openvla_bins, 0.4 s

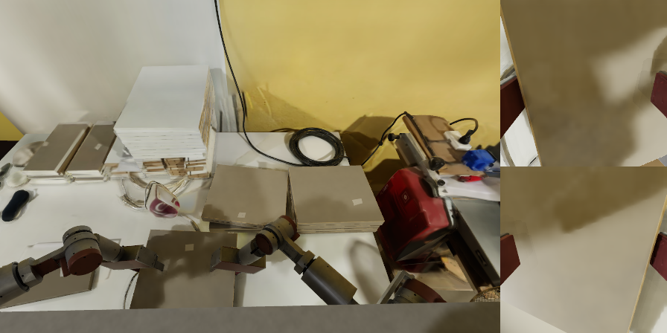R -87 359 828, -43 55 72, 90 28 34, 84. L -351 353 829, 28 58 76, 96 -16 -24, 84. Base. Head 0 50. Camera 936, -1 -65 -76

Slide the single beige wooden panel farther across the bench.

108 132 132 127 123 131 255 107 132 129 127 127 128 253 128 128 128 128 128
